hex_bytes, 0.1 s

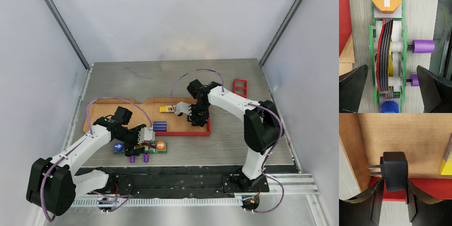R 146 793 409, -18 98 -3, 1 3 100, 31. L -153 792 278, 56 83 -2, 2 -4 -100, 80. Camera 853, -1 87 50, 100 2 0

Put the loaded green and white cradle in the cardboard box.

7FF802822800800800FFF7E980082480A80180622D
